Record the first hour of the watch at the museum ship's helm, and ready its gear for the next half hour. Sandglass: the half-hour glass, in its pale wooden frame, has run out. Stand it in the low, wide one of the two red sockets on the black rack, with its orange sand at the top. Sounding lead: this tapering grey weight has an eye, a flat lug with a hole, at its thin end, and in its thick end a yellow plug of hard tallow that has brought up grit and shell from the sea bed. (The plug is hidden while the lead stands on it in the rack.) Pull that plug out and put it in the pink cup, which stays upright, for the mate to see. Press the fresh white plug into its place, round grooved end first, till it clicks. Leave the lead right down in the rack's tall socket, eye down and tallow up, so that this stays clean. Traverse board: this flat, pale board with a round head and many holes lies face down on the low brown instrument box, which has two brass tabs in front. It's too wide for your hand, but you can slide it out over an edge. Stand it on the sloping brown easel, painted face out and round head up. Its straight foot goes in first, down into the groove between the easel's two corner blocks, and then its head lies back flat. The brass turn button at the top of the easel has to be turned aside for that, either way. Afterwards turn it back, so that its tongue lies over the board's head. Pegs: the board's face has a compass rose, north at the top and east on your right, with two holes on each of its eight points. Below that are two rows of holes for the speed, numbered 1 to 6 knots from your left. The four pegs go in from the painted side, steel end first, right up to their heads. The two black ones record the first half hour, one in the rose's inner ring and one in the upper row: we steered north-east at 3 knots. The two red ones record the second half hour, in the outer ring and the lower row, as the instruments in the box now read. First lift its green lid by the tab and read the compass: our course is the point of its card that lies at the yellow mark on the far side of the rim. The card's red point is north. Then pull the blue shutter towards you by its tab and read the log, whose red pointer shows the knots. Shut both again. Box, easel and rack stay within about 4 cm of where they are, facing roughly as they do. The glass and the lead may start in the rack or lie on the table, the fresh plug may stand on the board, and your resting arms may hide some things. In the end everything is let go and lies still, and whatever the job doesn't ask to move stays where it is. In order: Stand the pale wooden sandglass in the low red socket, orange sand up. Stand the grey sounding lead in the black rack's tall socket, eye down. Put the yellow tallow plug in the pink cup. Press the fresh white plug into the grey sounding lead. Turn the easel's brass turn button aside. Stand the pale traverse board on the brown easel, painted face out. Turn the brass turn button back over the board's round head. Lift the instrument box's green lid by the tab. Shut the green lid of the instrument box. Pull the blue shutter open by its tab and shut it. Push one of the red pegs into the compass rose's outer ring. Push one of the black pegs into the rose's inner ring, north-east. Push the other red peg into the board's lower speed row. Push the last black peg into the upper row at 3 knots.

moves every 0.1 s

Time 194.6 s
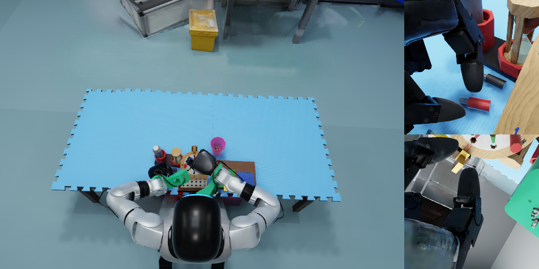C559 R502734353486577562406470516019e566716306 L472766350535594504512500401019e437710310

R496475489496476504505 L495504505498490516505
R498476490496477504505 L494507503498492513505
R499478491497480504505 L494510503499494510505
R500482492497484503505 L494510502500495507505
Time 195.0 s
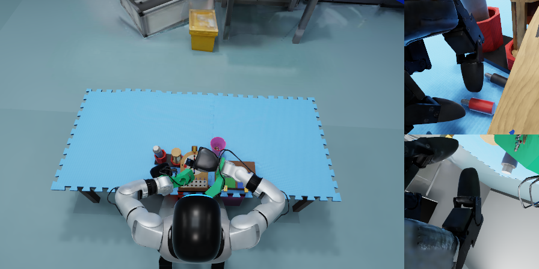C559 R501726349468578553406467492019e568709309 L471769351520598505520501402019e442713312

R501484494497488503505 L496506501500497504500
R502486496498491503500 L498502500
R502488498498493503500
R502488499499494502500
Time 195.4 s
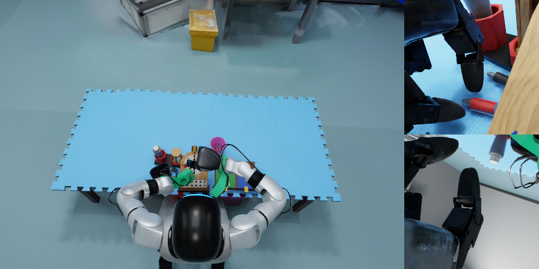C559 R500723347460579547408465481019e568706310 L470770351518598506522502402019e443714312

R502488500499494502500
R503488500499495502500
R503490500498496502500
R502492501499498502500
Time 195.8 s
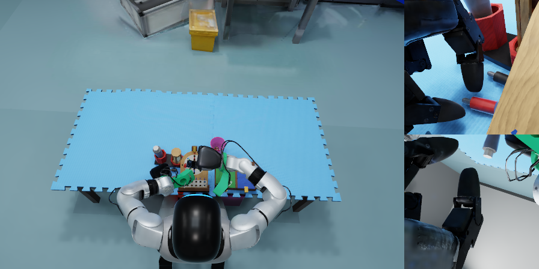C559 R501721346457579543410465475019e568704311 L470770351518598505522501402019e443714312

R502493503
R502494504
R502495504
R502495504
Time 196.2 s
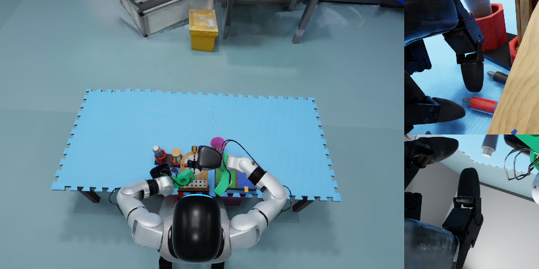C559 R501720346456579543410465474019e568704311 L470770351518598505522501402019e443714312

R502495503
R501495503
R500497502
R500499501
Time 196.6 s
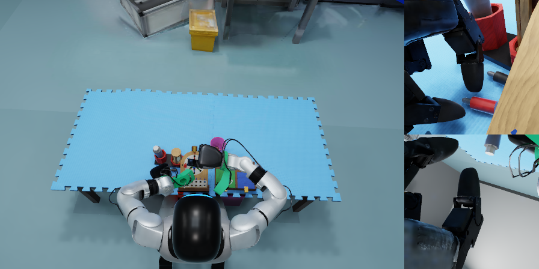C559 R501719346456579543410463475019e568704311 L470770351518598505522501402019e443714312

hold
hold
L498503501500497500500
L497506500500494500500
L496507500500492500500
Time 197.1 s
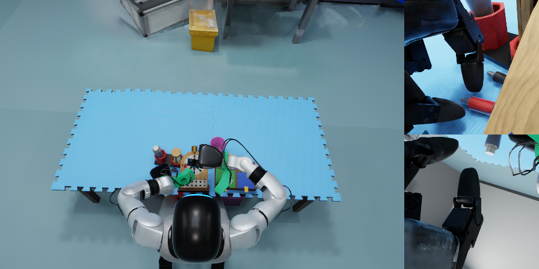C559 R501719346456579543410463475019e568704311 L470771351518598506526502403019e444715312

L496507499499493500500
L496505499499495500500
L496505499499496500500
L497506498500496500500
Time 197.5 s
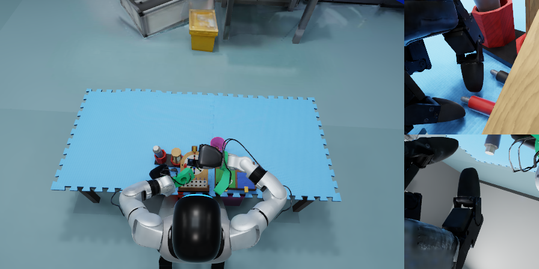C559 R501719346456579543410463475019e568704311 L469772351517598507531501405019e445717312

L498507498500497500478
L499507498500498500478
L499505499500499500486
L499504499499500500494
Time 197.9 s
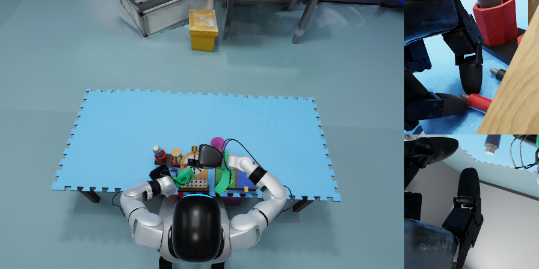C559 R501719346456579543410463475019e568704311 L469774352517598508534502406008e446718312

L499504497499500500495
L499504497498500500495
L499503497
L499504496
L499503497
L499503497
L499503497
L499503497
L499503497
L499503497
L499503497
L499503497
L499503497
R497500498500495500509 L498494496500500500495
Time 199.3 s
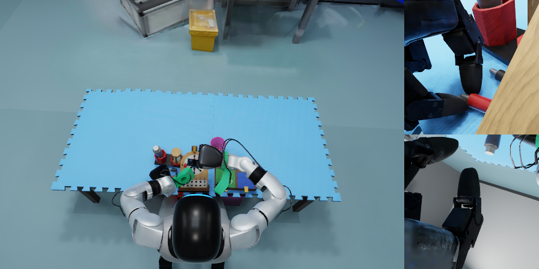C559 R501719346456579543410463475019e568704311 L469774352517598508534502406008e446718312

R493500496501489500509 L498484496500501499495
R490507499501488499508 L499481495503502496495
R490515503501492498507 L499482496507504493495
R494514504500496498506 L499484495510505490495
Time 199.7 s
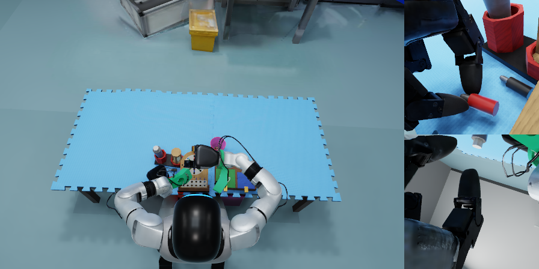C559 R497721346450578537415462465023e564704315 L467769349522597510532503405008e440715309

R499508503501499498506 L499484495512506489495
R502503502501500498505 L501481494514508487495
R501501501501500498505 L501478493515509486495
R501501501501500498505 L505472495516509484495
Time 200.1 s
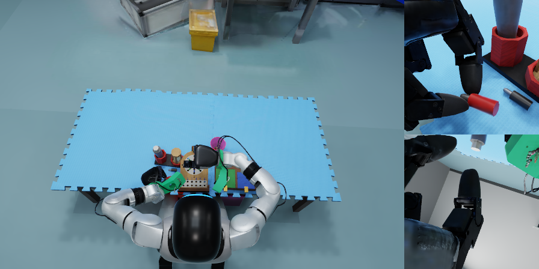C559 R497722346450578537414463464024e563704315 L465763347537591522526512404008e432711303

R501501501501500498505 L510469496515509482495
R501501500501500499505 L517468499515510481495
R501501500501500499505 L520469502515510482495
R501500500500500500505 L524469504515509482495
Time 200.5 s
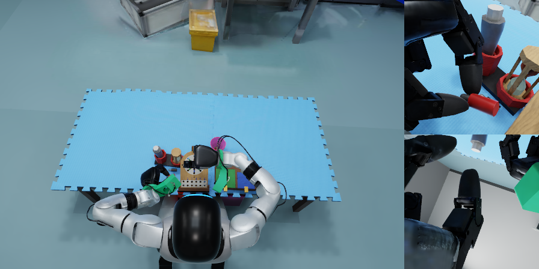C559 R497722346451578538414464464024e563704315 L469755346555579529521521404008e427708298

R500500500500500500505 L523469504515509482495e497503490
R500500500500500500505 L522470504515508482495e498505491
R500500500500500500505 L521468506516508482495
R500500500500500500505 L524468507516509482495
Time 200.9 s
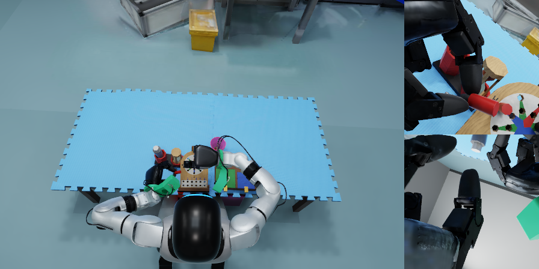C559 R497722346451579538414464464024e563704315 L478745348574558534517532407008e427709295

R500500500500500500505 L524471506515509482495
R500500500500500500505 L516480504510506488495
R500500500500500500505 L513482504509505490495
R500500500500500500505 L513484503509504490495
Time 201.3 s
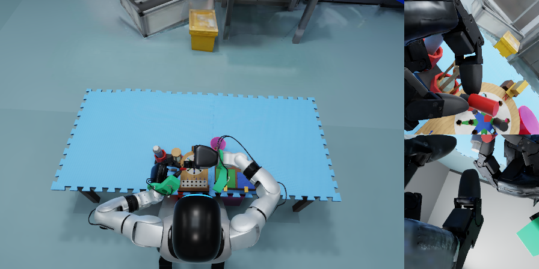C559 R497722346451579538414464464024e563704315 L484739349585541533516540410008e428712296

R500500500500500500505 L514483504509505489495
R500500500500500500505 L509487503507503492495
R500500500500500500505 L507489502506503494495
R500500500500500500505 L507489502505502495495
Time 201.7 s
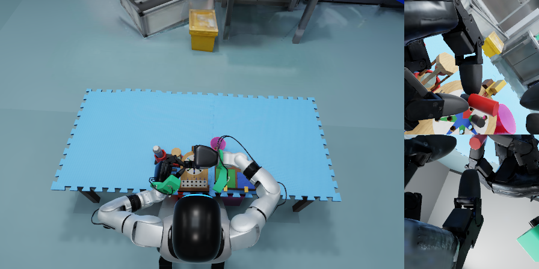C559 R497722346451579538414464464024e563704315 L488736350589531532516545412008e430714297

R500500500500500500505 L507490502505502495495
R500500500500500500505 L507490502505502495495
R500500500500500500505 L507490502505502495495
R500500500500500500505 L507490502505502495495
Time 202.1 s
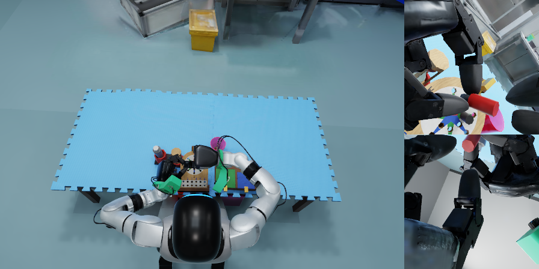C559 R497722346451579538414464464024e563704315 L490734350591525531517547413008e431716298

L506490502504502496495
L504492502503501497495
L501493501502501498495
L501495500
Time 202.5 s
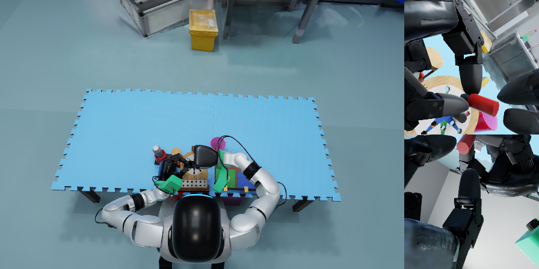C559 R497722346451579538414464464024e563704315 L492733351593523530517548414008e432716298

L500495500
L500495501
L500495501
L500496500
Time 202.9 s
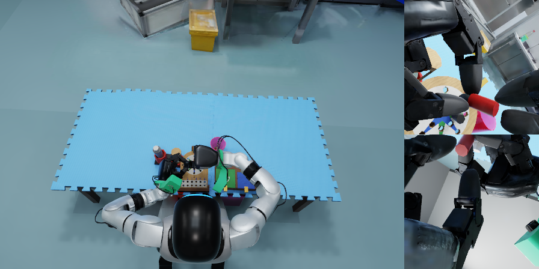C559 R497722346451579538414464464024e563704315 L492732351593522530517548414008e432716298

L500497500
hold
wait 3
R500503502
R499506503
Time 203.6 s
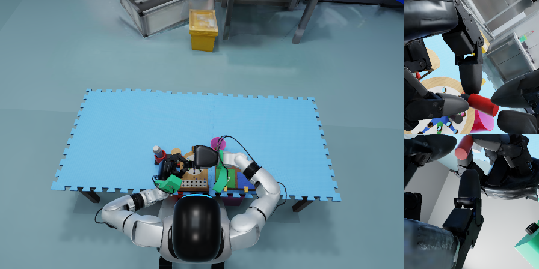C559 R497723347451579538414464464024e563704315 L492732351593521530517549414008e432716298

R499508504
R498508502500500501500
R499507501
R498506501
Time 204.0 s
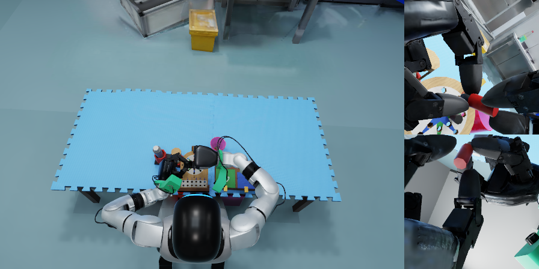C559 R497725348451578538414464464024e562705315 L492732351593521530517549414008e432716298

R497505502
R497504501
R498502501
R499501500499500501473
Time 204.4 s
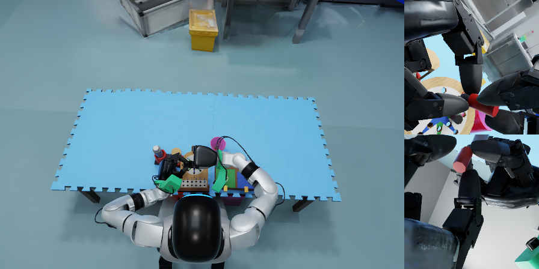C559 R496726348451578539414464464022e562705316 L492732351593521530517549414008e432716298

R499501500499500501473
R499500499500500501482
R499501499500500500492
R499501499500500500492
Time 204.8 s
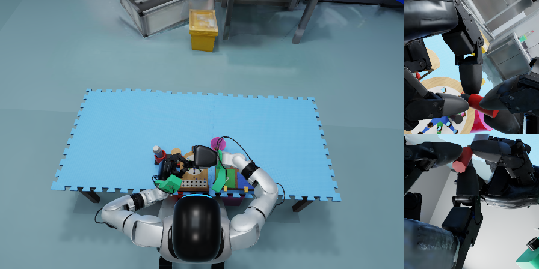C559 R496726348451578539414463465011e562706316 L492732351593521530517549414008e432716298

R499501499500499500492
hold
hold
hold
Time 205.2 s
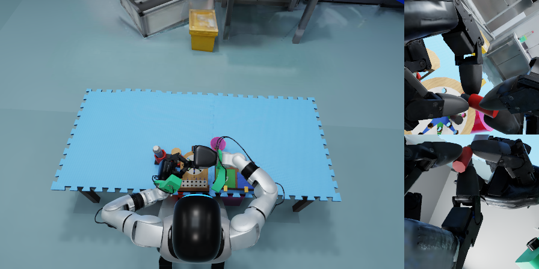C559 R496726348451578539414463464011e562706316 L492732351593522531517549414008e432716298

hold
L500500500500500500519
L500500499500500500519
L500500499500500500513
L500500500500500500510
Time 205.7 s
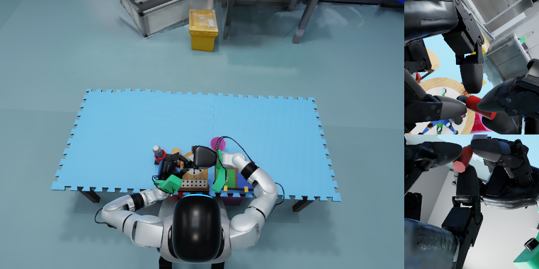C559 R496726348451578538414463464011e561706316 L492731351593521531517549415015e432716298

L500501500500500500508
L500501500500500500506
L500501500500500500505
L500501500500500500505
L500501500500500500505
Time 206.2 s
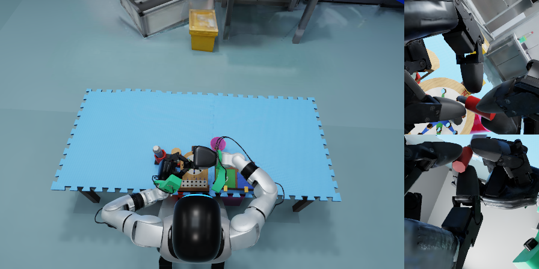C559 R496726348450578538414463464011e561706316 L491731351593521531517549415017e432716298

L500501499500500500505
L501501499500500500505
L501500499500500500505
L500500500500500500505
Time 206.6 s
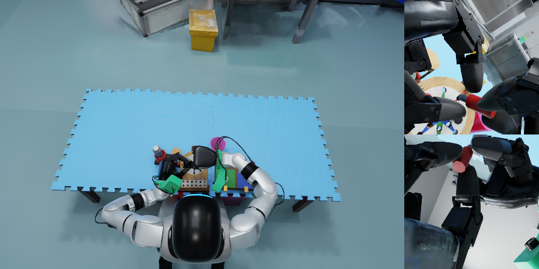C559 R496726348450578538414463464011e561706316 L492732351593521531517549415017e432716298

L500500500500500501505
hold
L491498497
L481496493
R500511495503499493492 L474495493499499502500
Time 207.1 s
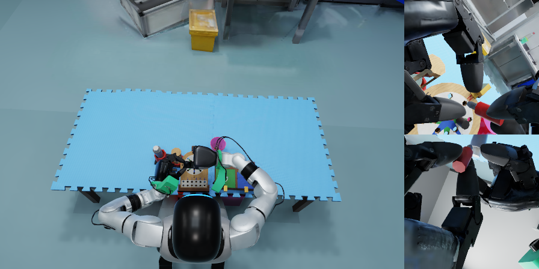C559 R496726348451578538414464464011e561706316 L487731350592523531516550415017e430714296

R501523491507498486492 L474496494497499504500
R501534486510496480492 L477501500493497509500
R502537485511495478492 L479507504489494514500
R502538485512495477492 L480511506487493517500
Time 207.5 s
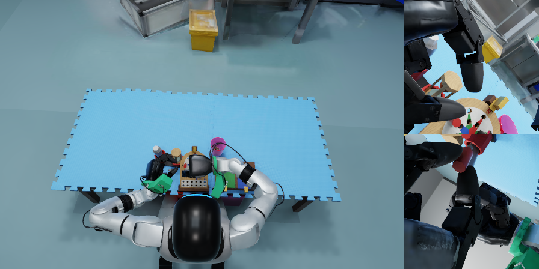C559 R496735344464583543411482459011e562707315 L480731349588534533514547413017e426707293

R501538484512495477492 L478513506486492518500
R499537483512495478492 L478513506486492518500
R498534483513494478492 L477514505486492519500
R494530483513494478492 L476514504486492519500
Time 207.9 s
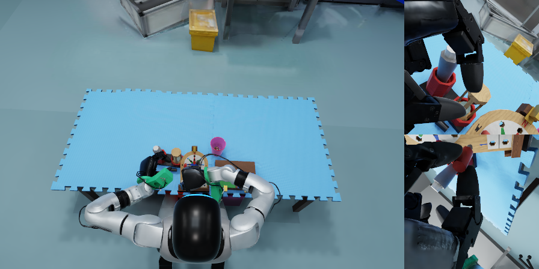C559 R496748338485583554413515453011e559710316 L472735352573560533512536407018e424701294

R492526484512495479492 L476513503486492518500
R493518489509497486492 L483510502489494513500
R495514493508497488492 L484509501490494512500
R494513494507497489492 L484508501491495511500
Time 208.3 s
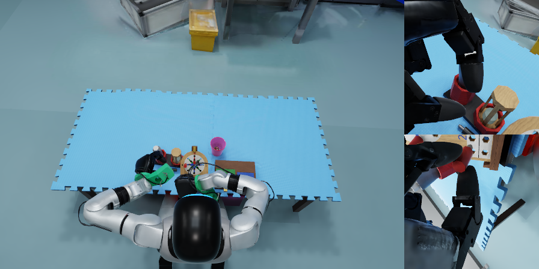C559 R494753335496580560418532452011e555712317 L467738353561573530513528405018e424698295

R492513493507496489492 L484508502492495511500
R496510496506498491492 L486507501494496508500
R499509500504499494492 L491504501496497505500
R499508503503499497492 L495502501498498502500
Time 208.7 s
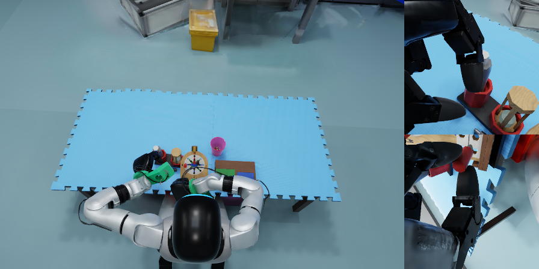C559 R492757333503577564424543452011e550714318 L464740353552581526513522403018e424697296

R499508505502499498492 L496501501
R498508505 L497500501
R498508505 L497500501
R499506503 L498500501
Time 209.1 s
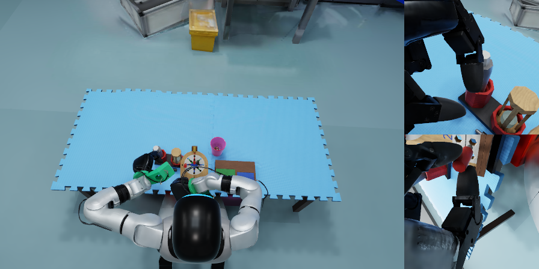C559 R491760335503576564424544452011e549714318 L463740353552581526514522403018e424696296

R499503501 L497500501
L498500501
hold
hold
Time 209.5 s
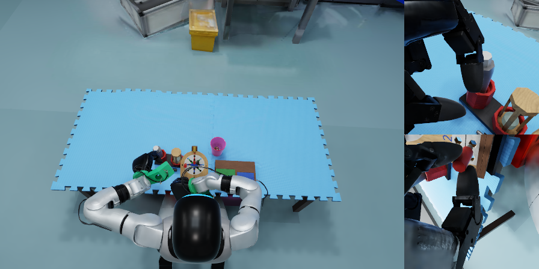C559 R491760335503576565424544452011e549714318 L463740353552581526515522404018e424696296

hold
hold
hold
hold
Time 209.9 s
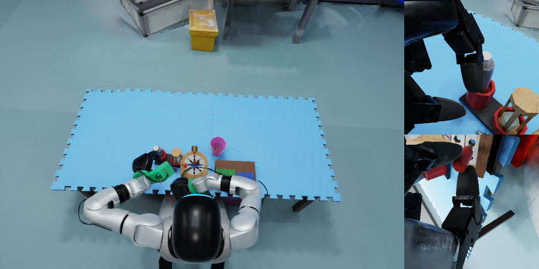C559 R491760335503576565425545452011e548714318 L463740353552581526515522404018e424696296

hold
R500502501
R500503502501500499492
R500504503
R501504503
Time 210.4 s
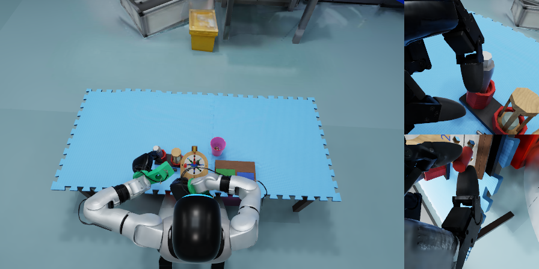C559 R491761336504575566425546452011e548714318 L463740353552581526515522404018e424696296

R501504503
R501504503
R500505503
R500506504
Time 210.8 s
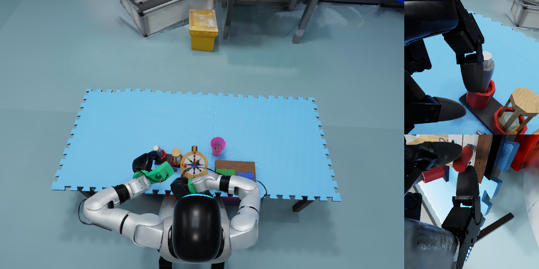C559 R491762337504575566425546452011e547715318 L463740353552581526515522404018e424696296

R500507505
R501508506
R501505504
R501503502
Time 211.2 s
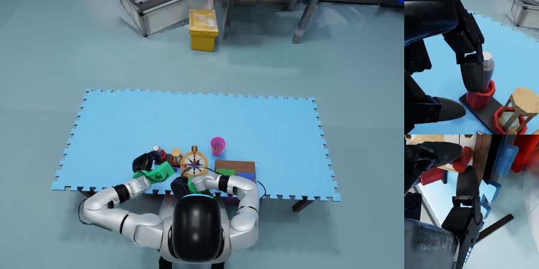C559 R491764338503575566425546452011e547715318 L463740353552581526515522404018e424696296

hold
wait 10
R501501501500500500518
R501501501500500500518
R501501501500501500515
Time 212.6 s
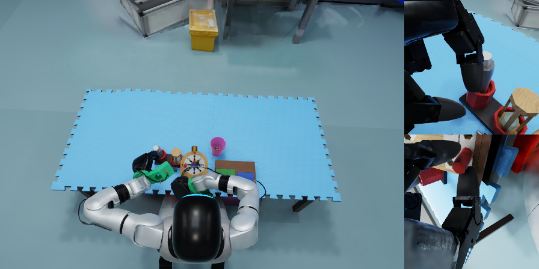C559 R491764338503575566425546452015e547715318 L463740353552581526515522404018e424696296

R500500500500500500510
R500500500500500500508
R500500500500500500507
R500500500500500500506
